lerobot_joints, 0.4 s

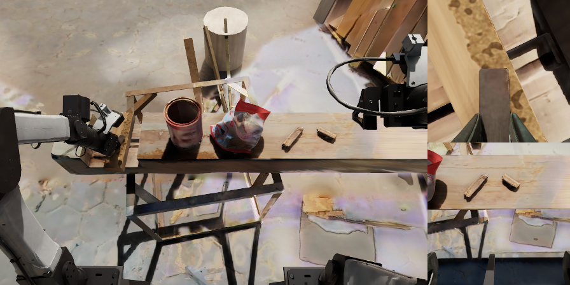R joints -12 77 98 -84 -5 -11, 272 -341 318, 46 -1 -89, 0 -100 1, 98. L joints 5 115 59 -13 12 28, 403 302 -21, 36 -17 -92, -42 -91 1, 23. Camera -10 -30 703, 50 1 -87, 0 -100 -1
{"right_j1.pos": -12.3, "right_j2.pos": 76.5, "right_j3.pos": 97.5, "right_j4.pos": -84.1, "right_j5.pos": -5.5, "right_j6.pos": -11.2, "right_grip.pos": 100, "left_j1.pos": 5.2, "left_j2.pos": 115.2, "left_j3.pos": 58.7, "left_j4.pos": -13.0, "left_j5.pos": 11.9, "left_j6.pos": 27.6, "left_grip.pos": 23}

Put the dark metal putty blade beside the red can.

{"right_j1.pos": -12.3, "right_j2.pos": 76.5, "right_j3.pos": 97.5, "right_j4.pos": -84.1, "right_j5.pos": -5.5, "right_j6.pos": -11.2, "right_grip.pos": 100, "left_j1.pos": 5.0, "left_j2.pos": 113.4, "left_j3.pos": 59.5, "left_j4.pos": -15.1, "left_j5.pos": 11.7, "left_j6.pos": 27.0, "left_grip.pos": 0}
